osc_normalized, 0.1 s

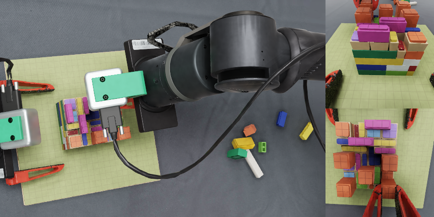R 393 -31 68, -2 21 -98, 99 15 1, 14. L 356 57 9, 10 -93 -34, -99 -11 0, 98. Camera 303 190 704, 10 -39 -91, -5 -92 39

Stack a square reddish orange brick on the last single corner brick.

[0.001, 0.003, 0.007, 0.000, 0.000, 0.000, 0.38, 0.000, -0.001, 0.003, 0.000, 0.000, 0.000, -1.00]
